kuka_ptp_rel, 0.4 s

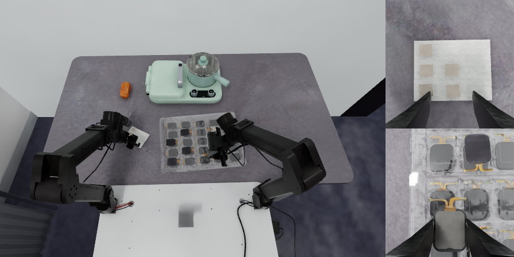R joints 29 84 45 -39 -24 -61, 199 -115 54, -5 46 -89, 100 5 -3, 34. L joints -5 78 37 -24 8 21, 283 250 43, 37 -19 -91, -49 -87 -1, 44. Camera -145 -11 916, 48 -3 -88, -3 -100 2

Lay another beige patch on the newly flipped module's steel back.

R: PTP_REL {A1 1.06, A2 -0.82, A3 -0.93, A4 0.45, A5 1.93, A6 -1.18}
R: GRIP(26.6)
L: PTP_REL {A1 0.00, A2 0.00, A3 0.00, A4 0.00, A5 0.23, A6 -0.14}
L: GRIP(45.7)
